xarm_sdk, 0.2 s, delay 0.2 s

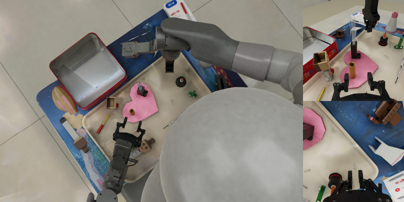R 330 -155 52, 0 0 -100, 82 -58 0, 13. L 235 56 60, 59 -73 -35, -78 -63 0, 40. Camera 107 74 1241, 13 -9 -99, -59 -81 0
right.set_servo_cartesian([330.0, -155.5, 51.8, 179.7, -0.1, 54.6])
right.set_gripper_position(154)
left.set_servo_cartesian([235.2, 56.2, 60.5, -179.7, -69.7, -51.6])
left.set_gripper_position(480)

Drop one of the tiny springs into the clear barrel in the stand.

right.set_servo_cartesian([329.5, -153.5, 35.1, 179.9, -0.1, 54.5])
right.set_gripper_position(150)
left.set_servo_cartesian([235.3, 56.2, 60.5, -179.8, -69.7, -51.6])
left.set_gripper_position(482)
